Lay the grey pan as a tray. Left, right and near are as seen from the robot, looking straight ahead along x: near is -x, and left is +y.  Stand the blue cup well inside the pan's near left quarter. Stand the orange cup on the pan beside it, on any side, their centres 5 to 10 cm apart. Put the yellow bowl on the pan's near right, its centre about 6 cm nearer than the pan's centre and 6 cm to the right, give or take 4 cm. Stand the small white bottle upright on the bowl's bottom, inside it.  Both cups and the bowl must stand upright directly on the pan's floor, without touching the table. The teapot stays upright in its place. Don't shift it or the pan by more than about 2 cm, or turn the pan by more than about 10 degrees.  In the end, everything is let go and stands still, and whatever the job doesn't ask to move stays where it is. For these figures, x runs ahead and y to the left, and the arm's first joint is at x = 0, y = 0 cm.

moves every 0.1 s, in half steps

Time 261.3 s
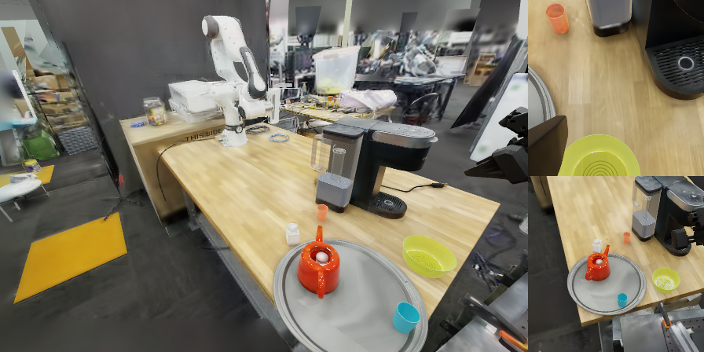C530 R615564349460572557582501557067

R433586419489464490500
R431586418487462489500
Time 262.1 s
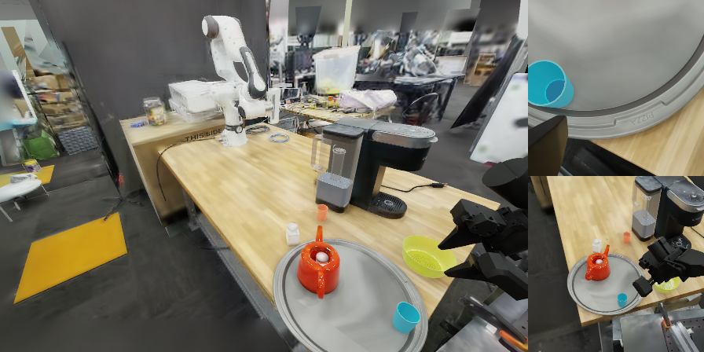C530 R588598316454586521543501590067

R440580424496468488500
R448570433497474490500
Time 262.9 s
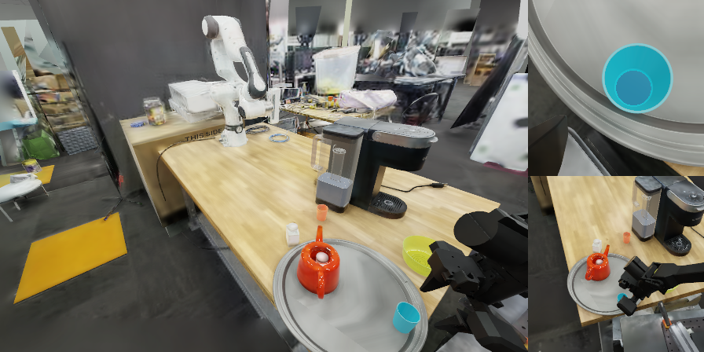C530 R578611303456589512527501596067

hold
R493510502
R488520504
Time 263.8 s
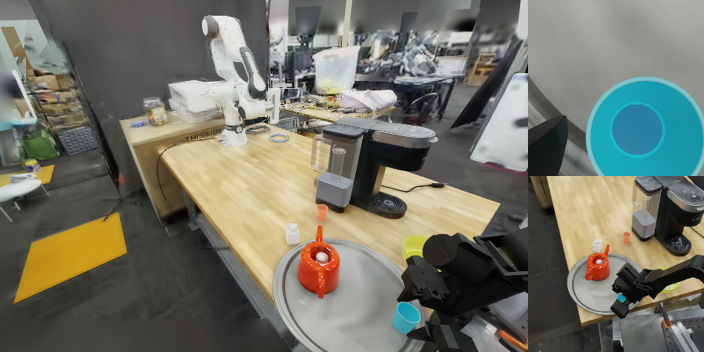C530 R571625305456589512526500596067

R496508501
hold
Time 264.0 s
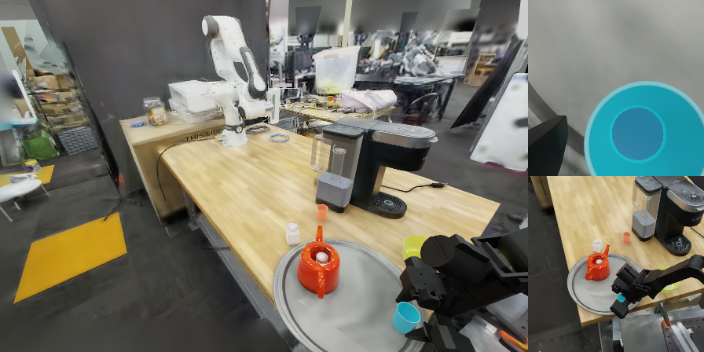C530 R570626305456589512526500596067

hold
hold
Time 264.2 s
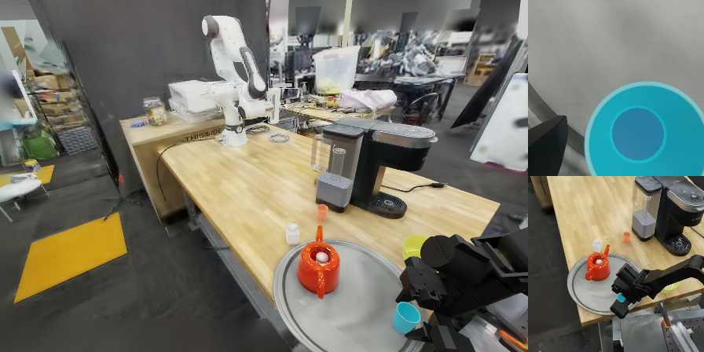C530 R570626305456589512526500596067

R499500502500500500462
R500500500500500500462
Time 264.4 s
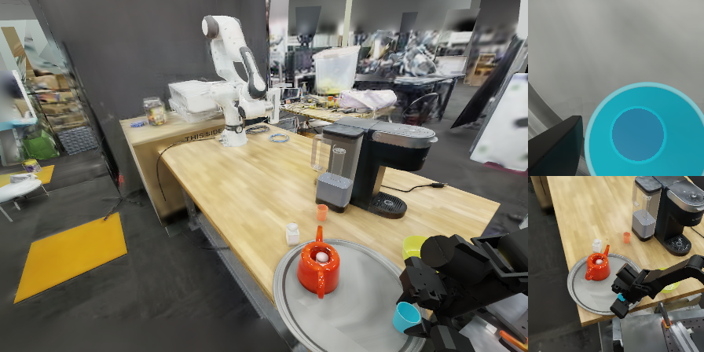C530 R570626305456589512526500596053

R500500500500500500476
R502500501500500500494
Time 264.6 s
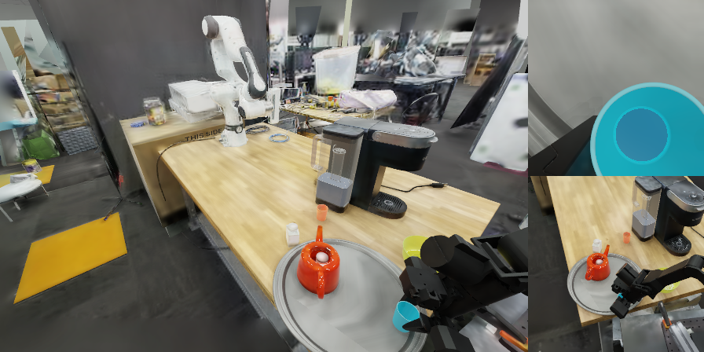C530 R570626305456589512526500596035

R502500501500500500494
R502500501500500500494
R500500500500500500504
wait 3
R500490500
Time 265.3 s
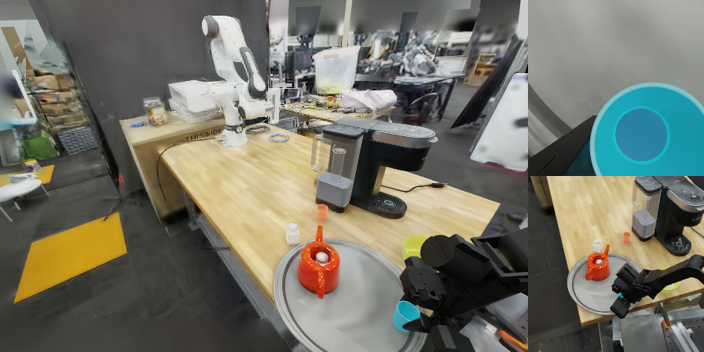C530 R570625305456589512526500596035

R500478500
R484460498
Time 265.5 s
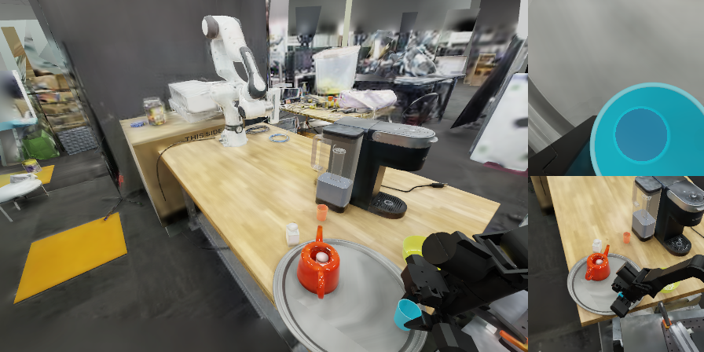C530 R571624305456589512526500596035

R469452498
R429456492
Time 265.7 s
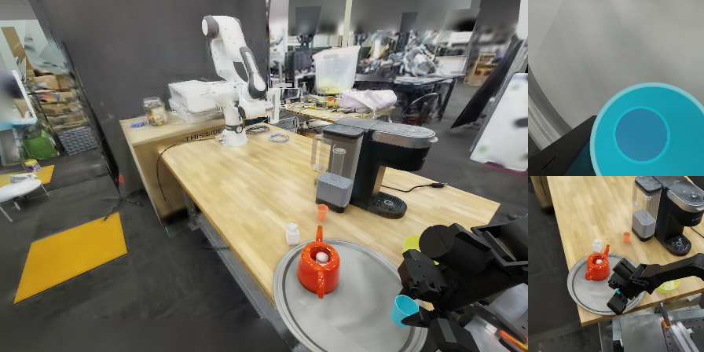C530 R566618304456589511526500597035

R400468488
R380484485499504502500
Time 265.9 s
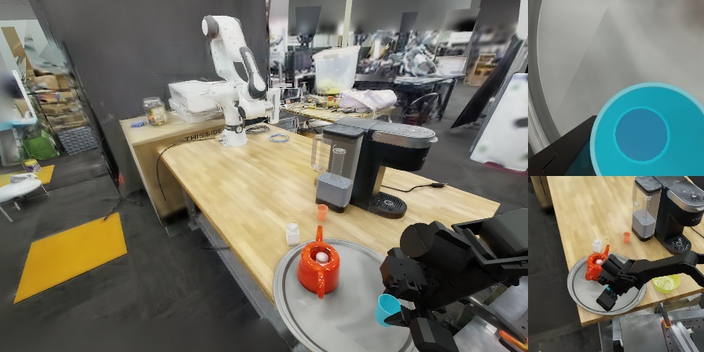C530 R555616303455589512526500597035

R378496486499508502500
R392516487500508500500
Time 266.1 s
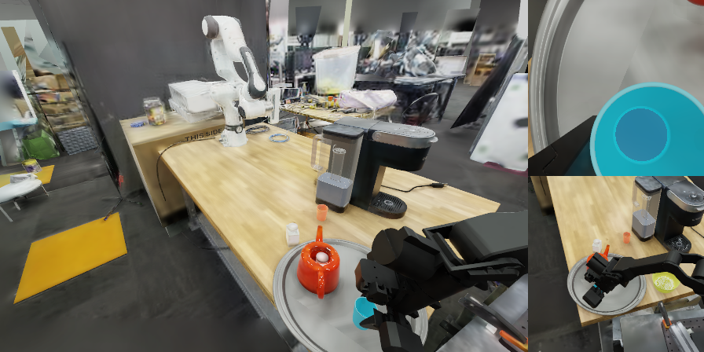C530 R546616302455589512528501596035

R408526489
R447538494
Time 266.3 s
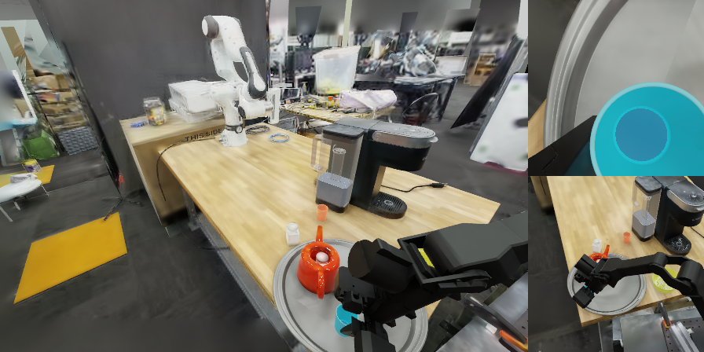C530 R535620300456589513530500596035

R475538498
R494530498
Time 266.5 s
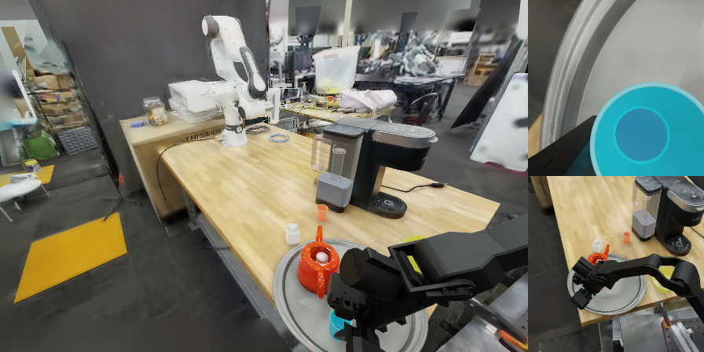C530 R534624300456589513529500596035

R498520499
R499508502
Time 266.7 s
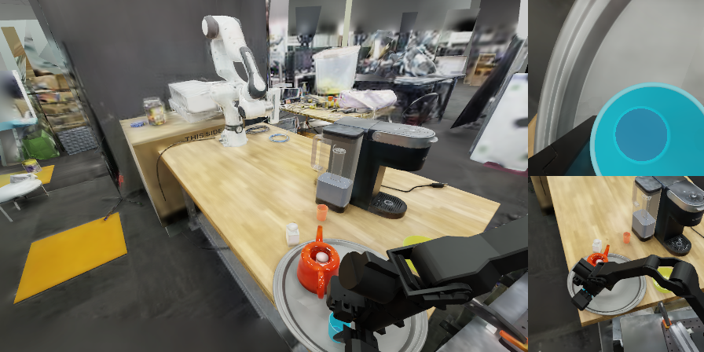C530 R534625300456589513530500596035

hold
hold
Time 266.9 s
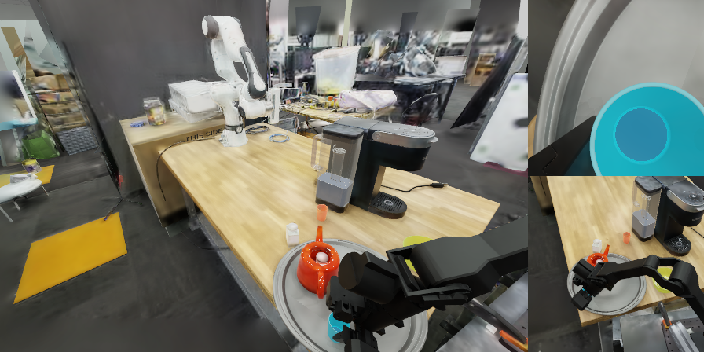C530 R534626300456589513530500596035

hold
R500500500499500502524
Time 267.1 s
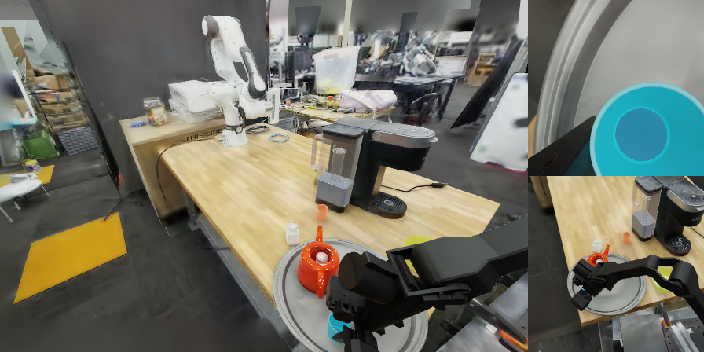C530 R534626300456589513530500596039

R501500498500500500524
R500498500500500500515
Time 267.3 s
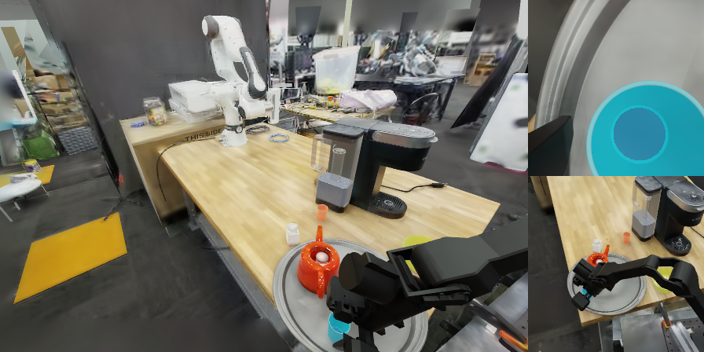C530 R534626300456589513530500596060

hold
hold
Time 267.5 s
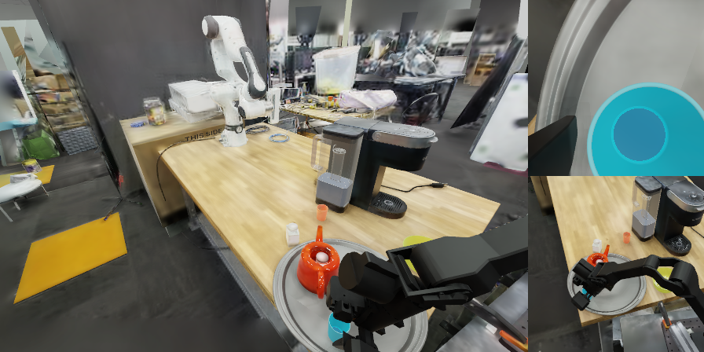C530 R534626300456589513530500596058

hold
R505488498
R511480498
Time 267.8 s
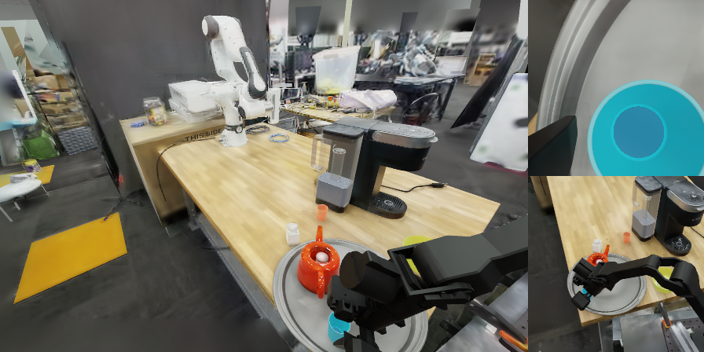C530 R534625300456589513530500596058

R526456499499502502500
R539438499501502504500
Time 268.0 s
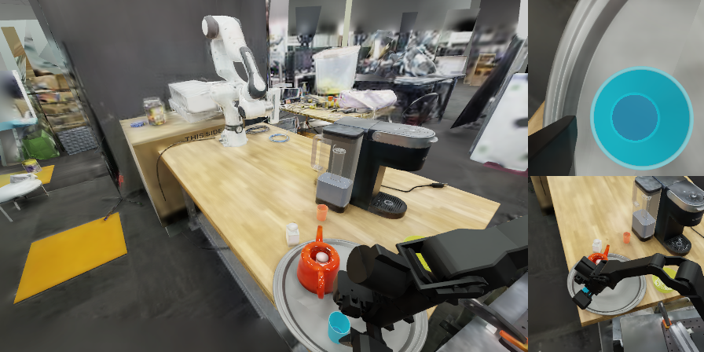C530 R537619300455588514530501595058

R553436523503508510506
R564448548505514515506
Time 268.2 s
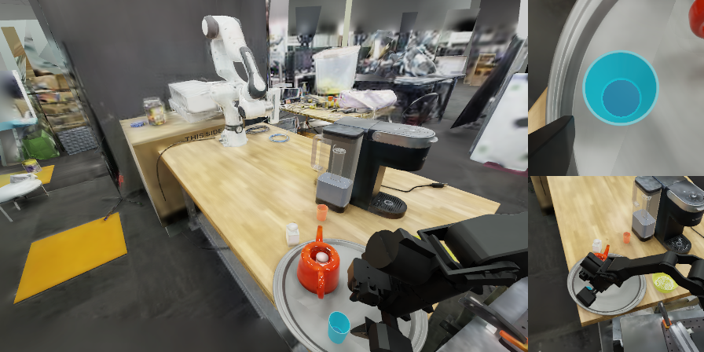C530 R541614301453587515531501595060

R565472587508526520500
R560490611510532525500
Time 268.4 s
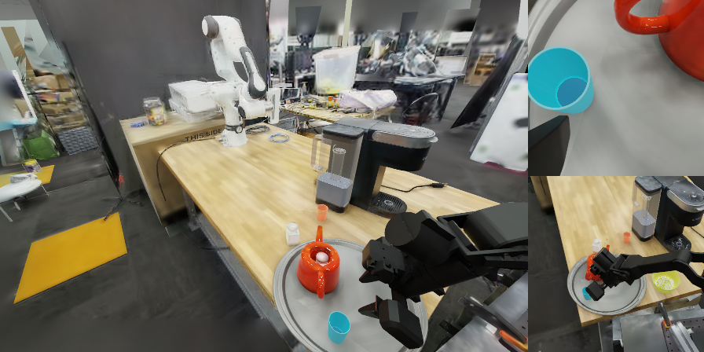C530 R549610312448582523542501591065

R546498629515536531500
R533500635518536532500
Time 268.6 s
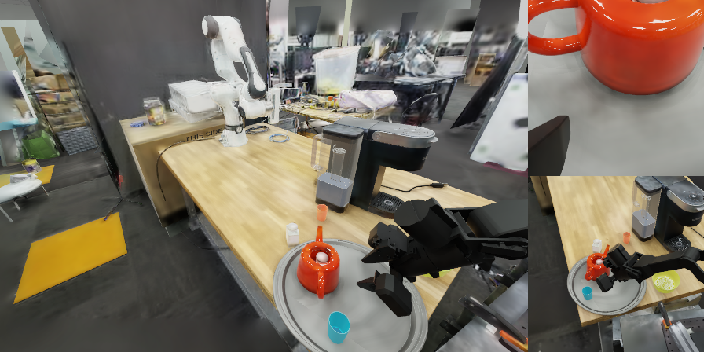C530 R552611322445577532550501586064

R520498636521536531500
R515498637522534529500
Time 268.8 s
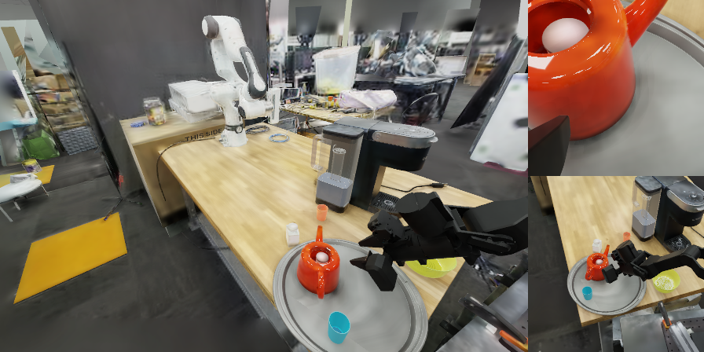C530 R554610335441568544560501580064

R510498639524532528500
R506498638525530526500
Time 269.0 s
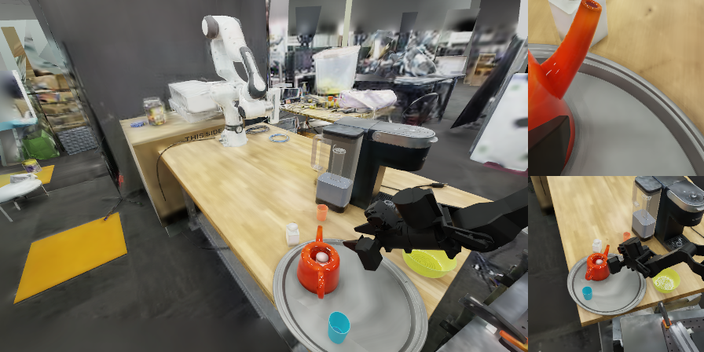C530 R555610353441555559571501570064

R502500637524528523500
R501500636522526521500
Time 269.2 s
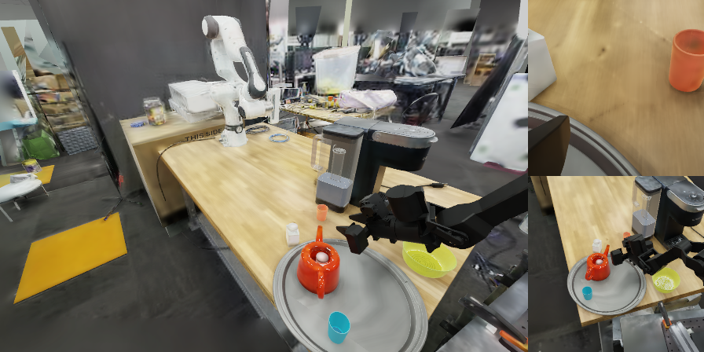C530 R555611366443546568577502563064

R491506622518520515500
R481510608515516512500
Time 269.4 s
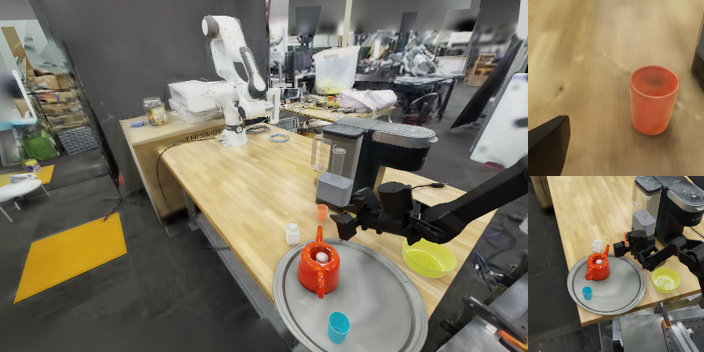C530 R554612378446538575581502558064

R478514573509508505500
R479512541
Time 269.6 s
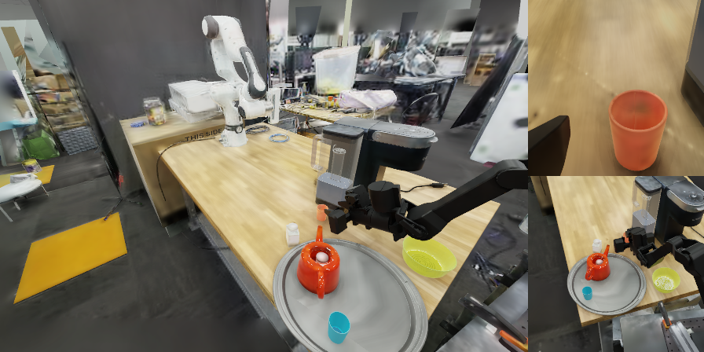C530 R553613385447535577583502556064

R488506517
R496504505
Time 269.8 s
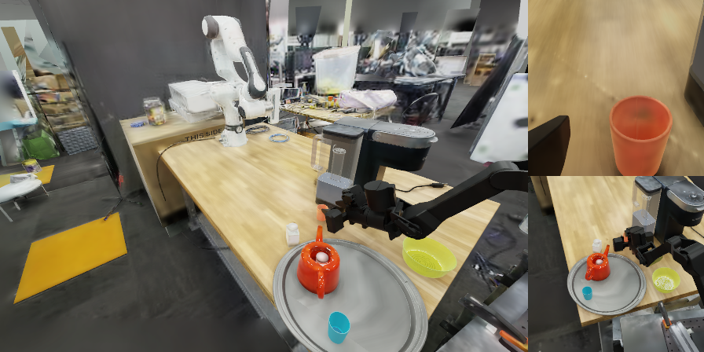C530 R551614386447536577583502556064

hold
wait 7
R495506507502502501500
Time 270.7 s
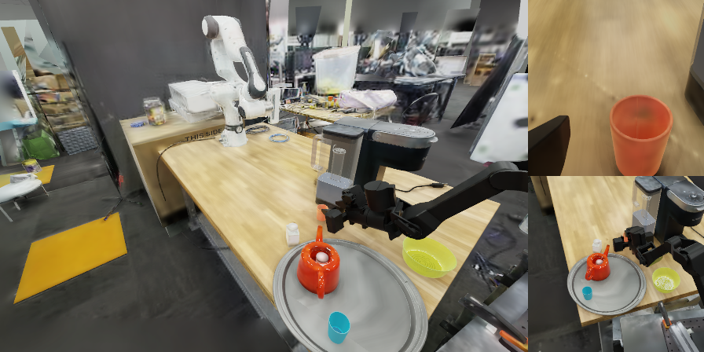C530 R551614386447535577583502556064

R493514513
R484528526
